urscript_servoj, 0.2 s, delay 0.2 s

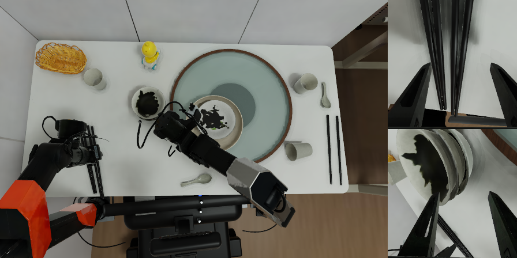R joints 56 123 -94 20 -10 101, 312 71 89, 52 43 -74, -56 -48 -67, 48. L joints -4 92 -51 48 0 -17, 191 321 41, 2 0 -100, 25 -97 1, 61. Camera 150 7 853, 17 -5 -98, -1 -100 5
servoj([0.9851, 2.1468, -1.6365, 0.3461, -0.1725, 1.7671]) # right
rq_move(118) # right
servoj([-0.0726, 1.6112, -0.8836, 0.8298, -0.0040, -0.2905]) # left
rq_move(80) # left

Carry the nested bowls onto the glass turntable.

rq_move(115) # right
servoj([-0.0296, 1.6110, -0.8223, 0.7665, -0.0032, -0.2472]) # left
rq_move(77) # left
